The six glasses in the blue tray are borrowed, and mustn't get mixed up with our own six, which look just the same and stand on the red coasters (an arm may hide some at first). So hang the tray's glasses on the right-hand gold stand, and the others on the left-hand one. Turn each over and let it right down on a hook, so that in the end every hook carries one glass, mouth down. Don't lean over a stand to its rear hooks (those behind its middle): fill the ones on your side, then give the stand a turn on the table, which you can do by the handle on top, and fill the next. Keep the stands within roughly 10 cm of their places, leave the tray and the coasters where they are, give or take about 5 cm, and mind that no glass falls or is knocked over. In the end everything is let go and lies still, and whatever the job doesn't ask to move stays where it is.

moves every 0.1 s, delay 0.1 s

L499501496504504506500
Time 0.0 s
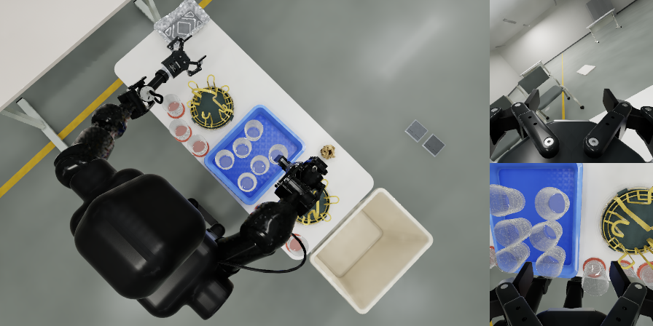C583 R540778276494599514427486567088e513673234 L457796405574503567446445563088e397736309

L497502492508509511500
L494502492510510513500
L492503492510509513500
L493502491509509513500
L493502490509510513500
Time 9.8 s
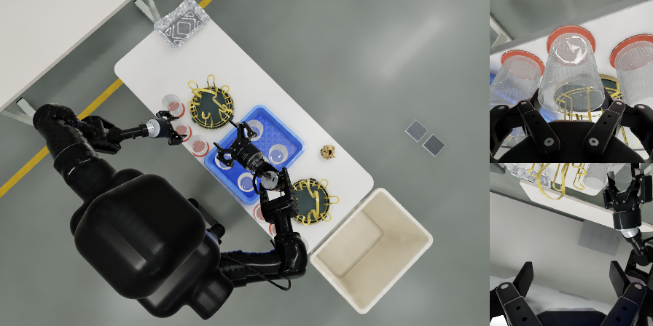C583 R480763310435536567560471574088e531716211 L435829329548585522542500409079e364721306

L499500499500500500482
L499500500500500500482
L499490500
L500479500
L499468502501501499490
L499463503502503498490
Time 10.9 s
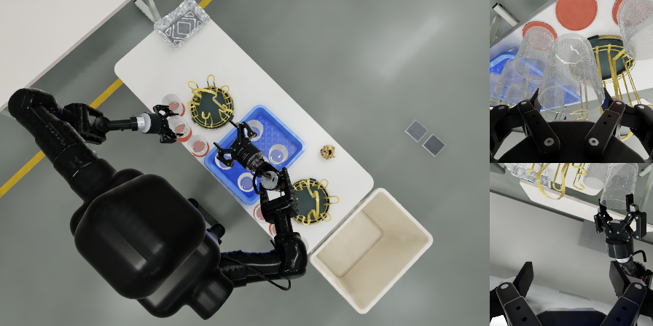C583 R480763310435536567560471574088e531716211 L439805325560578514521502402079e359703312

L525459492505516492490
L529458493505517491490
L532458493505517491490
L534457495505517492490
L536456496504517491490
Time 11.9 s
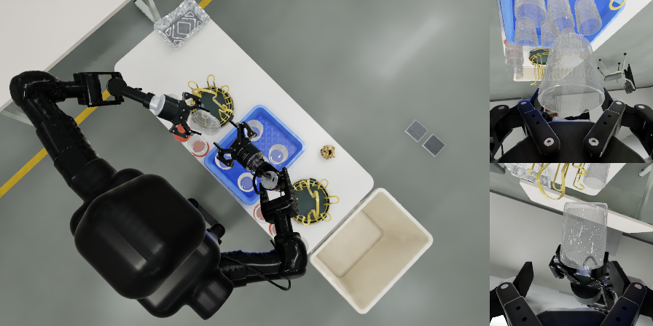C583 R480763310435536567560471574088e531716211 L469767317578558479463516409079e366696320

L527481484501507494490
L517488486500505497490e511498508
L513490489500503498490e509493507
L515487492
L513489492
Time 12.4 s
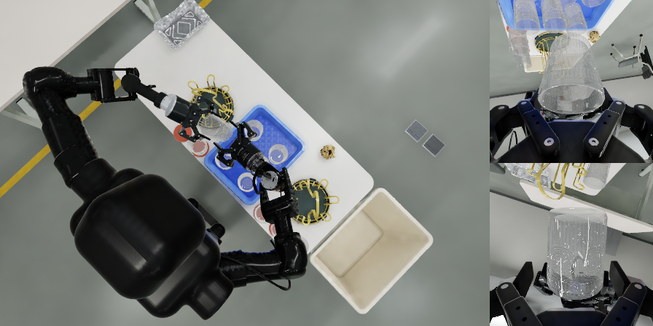C583 R480763310435536567560471574088e531716211 L479760310579554471454520413079e371698323

L509493491
L506495494
L505495496
L506496496e504493504
L506495495e505493504
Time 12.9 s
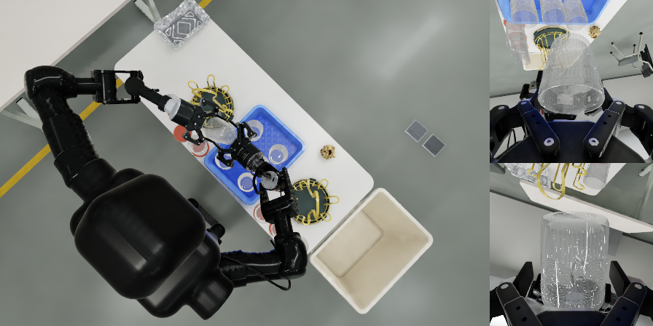C583 R480763310435536567560471574088e531716211 L482759307579554471454520413079e372697324

L508491497
L507493497
L504496497
L502497499
L502498500
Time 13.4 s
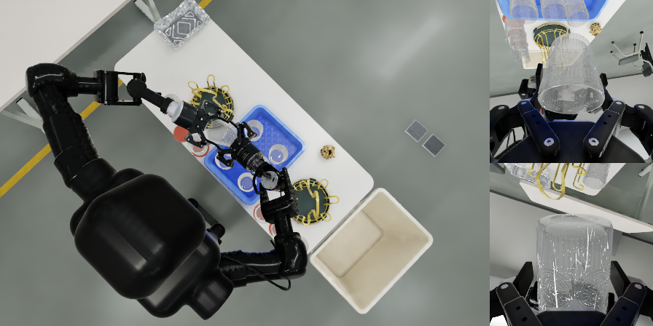C583 R480763310435536567560471574088e531716211 L484757305579553471454520413079e373696325

L502498500
L501498500
L501498500
L501498500
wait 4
R500500500500500500467
R500499500500500500467
R500499500500500500478
R500500500500500500481
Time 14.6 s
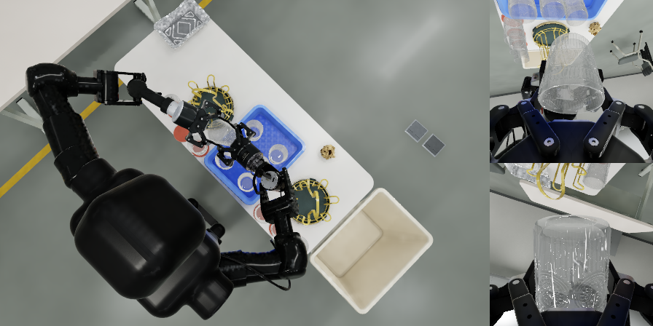C583 R480763310435536567560471574074e531716211 L484756305580553471455521413079e373696325

R500500500500500500481
R500500500500500500481
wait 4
L500500500500500500514
L500500500500500500510
L500500500500500500508
hold
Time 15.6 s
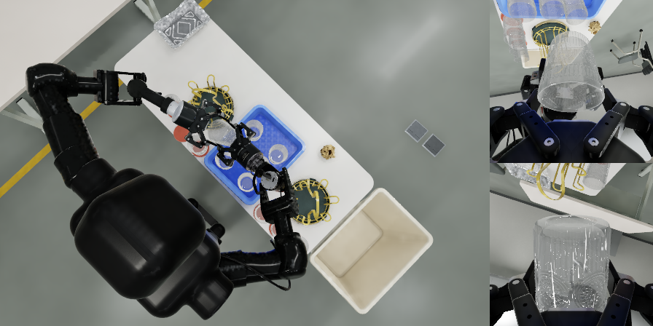C583 R480764310435536567560471574074e531716211 L485756305580553471455521413086e373696325

hold
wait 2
L490494503
L480488507
L476487510502499502500
L477488511502499503500
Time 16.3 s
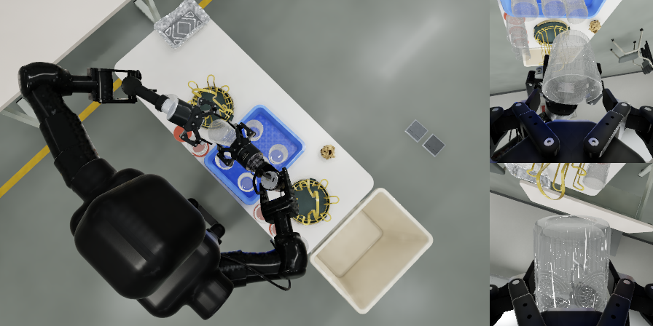C583 R480764310435536567560471574074e531716211 L480753306580553471454521413087e371692324

L478487510502499502500
L479487510502499502500
L487493506
L495498503
hold
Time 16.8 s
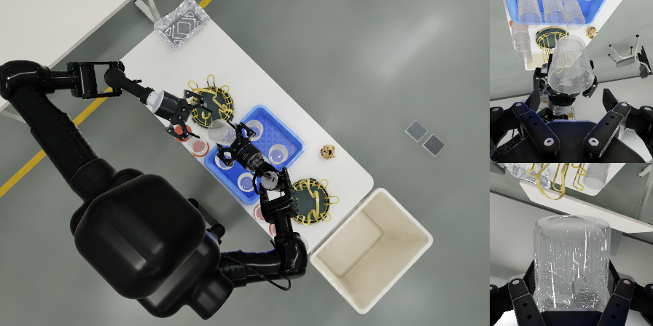C583 R480764310435536567560471574074e531716211 L472747310578556473455521413087e365683320

hold
hold
R500500500514492485490
R500500500529484470490
R500499500533481466490
R500500500533481466490
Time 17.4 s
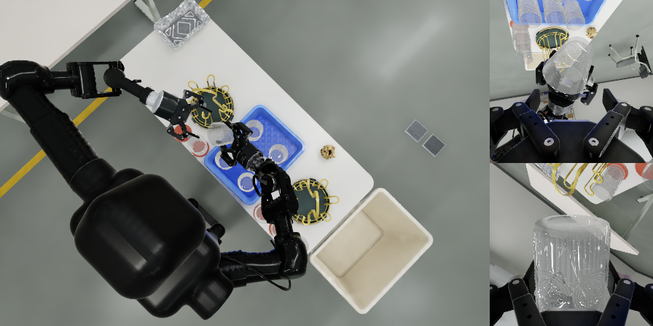C583 R480764310435536567535436569074e531716211 L471747310578556473455521413087e365683320

R500500501533482466490
R499499501533482467490
R498497501533482467490
R499498501534481466490
R499497501534481466490
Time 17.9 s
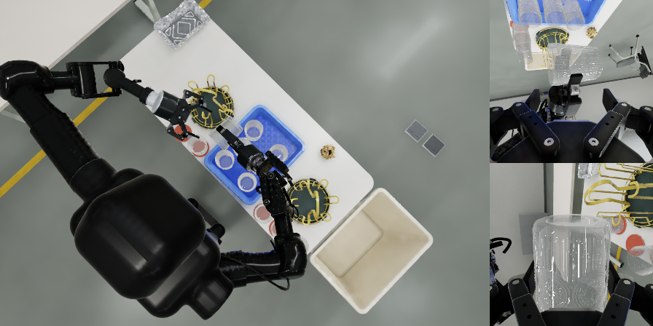C583 R481764310435537566463408515074e531717211 L471747310578556473455521413087e365683320

R499498502534481466490
R499498502534481467490
R499498501533481466490
R498499500533482466490
R498498501534481466490
